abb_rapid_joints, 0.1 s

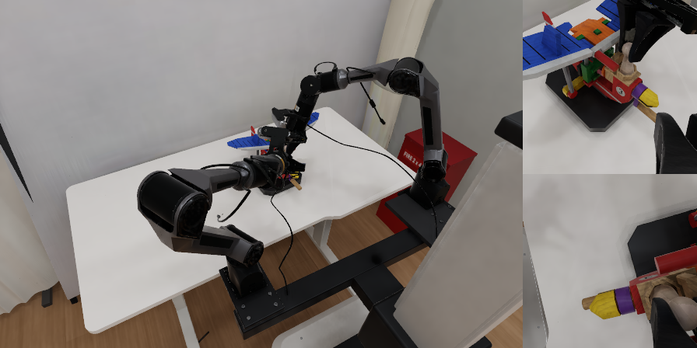R joints 35 113 -86 20 57 -51, 313 -3 184, -4 34 -94, 97 -20 -11, 19. L joints -63 56 -21 83 18 -93, 189 95 264, 63 -56 -54, -66 -75 1, 15. Camera -392 449 840, 66 -33 -68, -45 -89 0
T_ROB_R: MoveAbsJ [35.1,113.3,-85.8,19.9,56.7,-50.7], vmax, fine, tool0;
T_ROB_R: g_MoveTo 18.9;
T_ROB_L: MoveAbsJ [-63.0,55.7,-20.6,83.0,18.4,-92.7], vmax, fine, tool0;
T_ROB_L: g_MoveTo 14.7;

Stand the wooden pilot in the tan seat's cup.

T_ROB_R: MoveAbsJ [35.4,113.5,-85.8,19.8,56.5,-50.5], vmax, fine, tool0;
T_ROB_R: g_MoveTo 5.8;
T_ROB_L: g_MoveTo 15.3;
